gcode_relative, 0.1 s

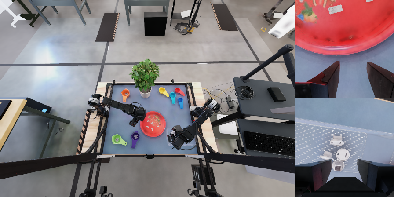R -229 -223 91, -2 9 -100, -17 98 9, 44. L -54 102 57, -6 -22 -97, -88 46 -5, 33. Camera -301 19 1035, 43 0 -90, 0 -100 0

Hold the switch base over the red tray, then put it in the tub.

T1 G91 G1 X1.9 Y3.3 Z2.7 A1.0 B0.1 C1.3 S44.4
T2 G91 G1 X2.1 Y3.4 Z0.6 A0.4 B-0.3 C-0.9 S32.8
